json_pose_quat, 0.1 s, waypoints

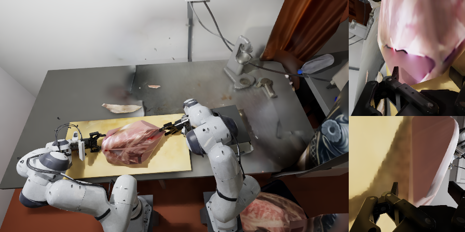R 467 92 92, -21 92 -34, -8 33 94, 87. L 437 488 72, 29 -86 -42, -59 19 -78, 88. Camera -90 0 1253, 51 0 -86, -5 -100 -3
{"right": {"position": [0.467, 0.092, 0.092], "rotation": [0.064, 0.092, -0.814, -0.571], "gripper": 0.087}, "left": {"position": [0.437, 0.488, 0.072], "rotation": [0.055, 0.348, -0.768, 0.535], "gripper": 0.088}}

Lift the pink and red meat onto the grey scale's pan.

{"right": {"position": [0.466, 0.102, 0.092], "rotation": [0.063, 0.091, -0.815, -0.569]}, "left": {"position": [0.440, 0.483, 0.073], "rotation": [0.053, 0.350, -0.767, 0.535]}}
